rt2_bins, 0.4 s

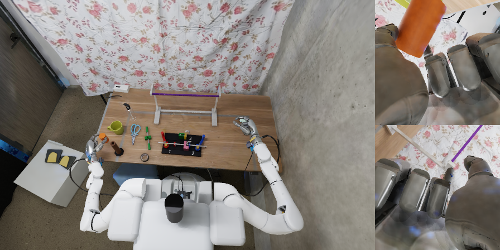R 488 -316 349, 41 86 -29, -82 49 30, 22, tips -60 -145 235, -56 -175 235, -29 -143 139, -8 -144 135, 11 -149 126. L 422 586 155, 79 -36 -50, 41 91 -1, 41, tips -67 142 222, -68 196 223, -33 154 124, -12 156 120, 8 162 113. Camera -193 -43 1420, 51 2 -86, 5 -100 0

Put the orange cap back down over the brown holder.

0 128 128 128 128 128 128 191 128 128 128 128 128 128 128 128 128 128 128 128 128 128 128 112 104 191 128 129 93 255 128 128 128 128 128 128 128 128 128 128 128 128 128 128 128
